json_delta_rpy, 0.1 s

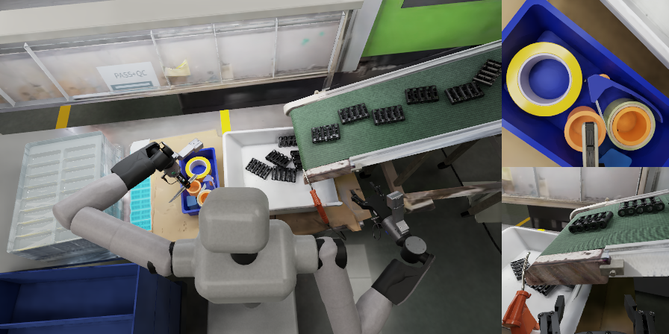R 263 -426 274, 90 36 -24, 37 -93 0, 70. L 368 260 130, 3 -11 -99, -67 -74 6, 17. Camera -179 -27 1287, 48 1 -88, -2 -100 -2

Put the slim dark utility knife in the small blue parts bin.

{"left": {"position": {"x": 24.0, "y": -6.7, "z": -2.6}, "rotation": {"roll": 1.2, "pitch": 0.5, "yaw": 2.3}, "grip": 0.00}}
